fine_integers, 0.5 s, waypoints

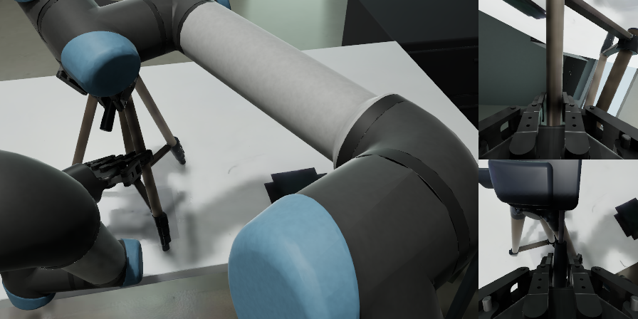R 693 188 317, 40 -16 -90, -40 -92 -1, 16. L 691 159 191, 62 -78 -11, 71 62 -35, 19. Camera -65 107 804, 75 -13 -64, -17 -99 0
69311,18843,31727,29243,-6057,6665,1607,69134,15942,19097,4741,17090,-9283,1875

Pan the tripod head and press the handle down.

69202,18850,31593,29258,-6045,6528,8498,69135,15941,18980,4759,17049,-9264,8493
